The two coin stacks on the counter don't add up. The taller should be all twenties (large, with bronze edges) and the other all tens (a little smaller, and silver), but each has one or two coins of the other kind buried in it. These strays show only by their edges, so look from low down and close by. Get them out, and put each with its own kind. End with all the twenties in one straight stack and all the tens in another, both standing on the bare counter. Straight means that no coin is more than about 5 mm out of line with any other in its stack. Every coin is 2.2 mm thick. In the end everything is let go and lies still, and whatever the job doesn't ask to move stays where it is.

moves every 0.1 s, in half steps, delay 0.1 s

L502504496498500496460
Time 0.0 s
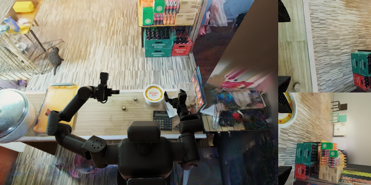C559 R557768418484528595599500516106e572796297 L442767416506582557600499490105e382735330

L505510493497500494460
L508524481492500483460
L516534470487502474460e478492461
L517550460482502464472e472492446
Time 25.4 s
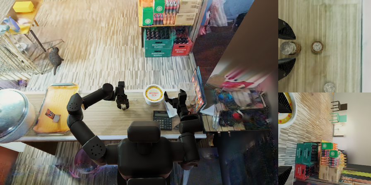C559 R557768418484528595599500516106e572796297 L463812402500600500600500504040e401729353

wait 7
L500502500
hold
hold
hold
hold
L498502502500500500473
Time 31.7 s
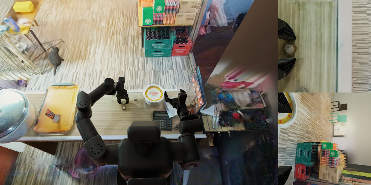C559 R557768418484528595599500516106e572796297 L461818416500600500600500504040e413733360

hold
hold
L498500500500500500478
L500500500500500500478
L500500500500500500483
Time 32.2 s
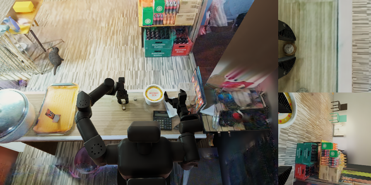C559 R557768418484528595599500516106e572796297 L461819416500600500600500504032e413733359

L500500500500500500489
L500492500500500500489
L500482500500500500489
L500466496
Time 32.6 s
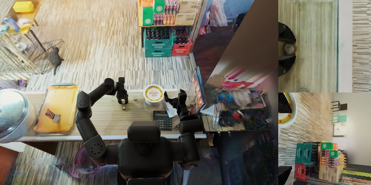C559 R557768418484528595599500516106e572796297 L461818416500600500600500504029e412732359

L501454492
L505460476
L507472461
L508488447
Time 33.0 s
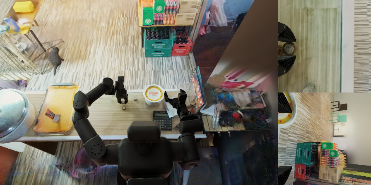C559 R557768418484528595599500516106e572796297 L461811412499600500600501504029e408730357

L508494447e464484478
L507502459e476484485
L501504474
L499506488
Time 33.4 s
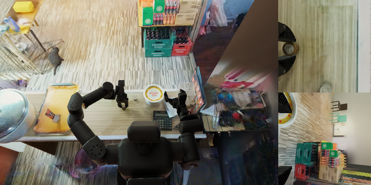C559 R557768418484528595599500516106e572796297 L463811404500600500600500504029e402728354

L500506496
L500504500
hold
hold
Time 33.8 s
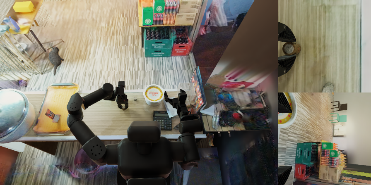C559 R557768418484528595599500516106e572796297 L462812402500600500600500504029e401728353

hold
L500500500500500500516
L500500500500500500516
L500490500500500500513
L500480500500500500505
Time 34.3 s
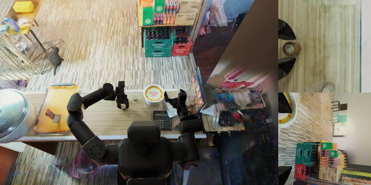C559 R557768418484528595599500516106e572796297 L462812402500600500600500504039e401728353

L502454502
L502434502
L502424504e494450497
L502424502e496446498
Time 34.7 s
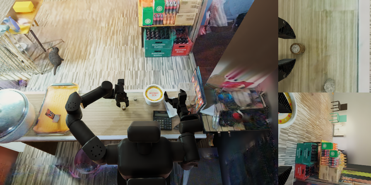C559 R557768418484528595599500516106e572796297 L463803402500600499600500504043e401724353

L498442504
L498464502
L498484500
L500492500e500486500
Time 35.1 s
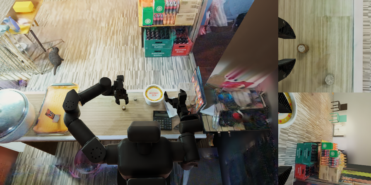C559 R557768418484528595599500516106e572796297 L462794402500600500600500504043e400718353

Le502488500
hold
hold
hold
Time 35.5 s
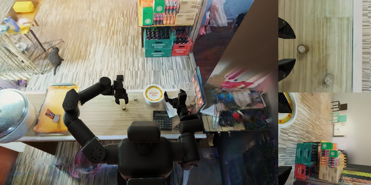C559 R557768418484528595599500516106e572796297 L462793403500600500600500504043e400716352

hold
hold
hold
hold
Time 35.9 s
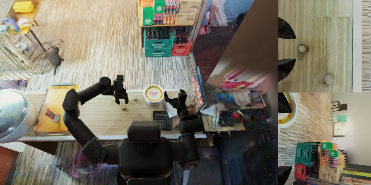C559 R557768418484528595599500516106e572796297 L462793403500600500600500504043e400716353

hold
hold
hold
hold
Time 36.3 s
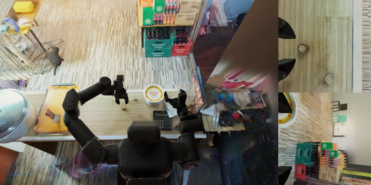C559 R557768418484528595599500516106e572796297 L462793402500600500600500504043e400716353

hold
hold
hold
hold
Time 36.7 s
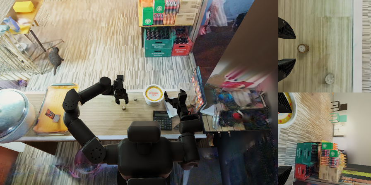C559 R557768418484528595599500516106e572796297 L462793402500600500600500504043e400716353

done
